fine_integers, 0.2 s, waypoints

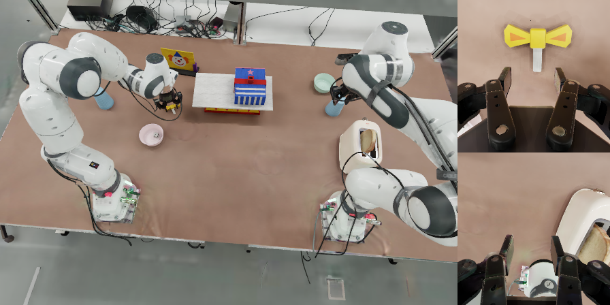R 335 -416 347, 0 0 -100, 20 -98 0, 40. L 432 332 53, -1 0 -100, 46 -89 0, 50. Camera -292 -4 1190, 40 2 -92, 8 -100 2
33525,-41621,34682,31239,3109,-22,4005,43202,33224,5279,30517,7425,-140,4972

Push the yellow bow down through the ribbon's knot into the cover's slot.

33521,-41610,34685,31243,3107,-29,3960,43654,32797,5145,30524,7454,-107,4969
